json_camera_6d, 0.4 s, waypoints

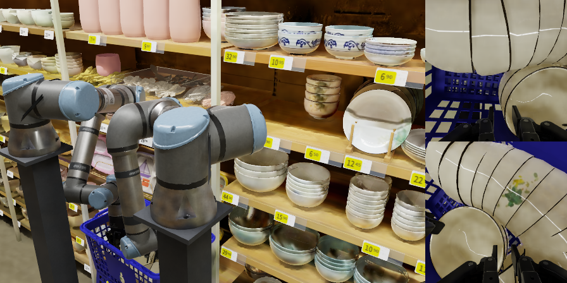R -242 466 1519, -23 81 54, 97 19 13, 22. L -368 453 1554, 3 99 14, 87 4 -50, 29. Camera 485, 0 -93 -38
{"right": {"position": [-0.242, 0.466, 1.519], "rotation": [-0.009, -0.557, 0.830, 0.973, 0.186, 0.135], "gripper": 0.022}, "left": {"position": [-0.368, 0.453, 1.554], "rotation": [0.499, -0.137, 0.856, 0.866, 0.045, -0.498], "gripper": 0.029}}

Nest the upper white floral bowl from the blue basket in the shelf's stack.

{"right": {"position": [-0.247, 0.483, 1.529], "rotation": [-0.007, -0.556, 0.831, 0.974, 0.185, 0.133], "gripper": 0.022}, "left": {"position": [-0.366, 0.473, 1.556], "rotation": [0.499, -0.137, 0.855, 0.866, 0.042, -0.499], "gripper": 0.029}}
